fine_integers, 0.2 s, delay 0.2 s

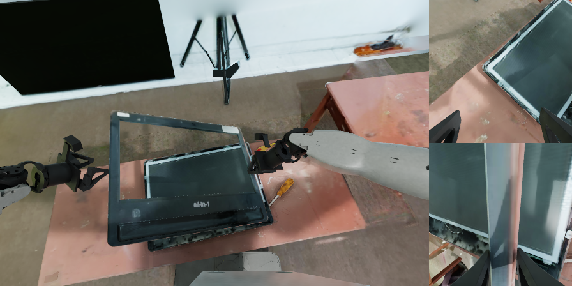R 436 -75 177, -8 49 -87, 18 -85 -50, 26. L 409 427 285, 49 -46 -74, -57 -81 13, 75. Base. Camera 162 62 898, 47 0 -88, 0 -100 0
43645,-7476,17750,-26051,-2660,369,2566,40939,42682,28512,25507,-7448,9167,7540,0,0,0

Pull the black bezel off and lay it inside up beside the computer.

41941,-4922,17223,-23463,-2151,749,40,46043,40507,32289,22395,-9289,10890,7602,0,0,-2
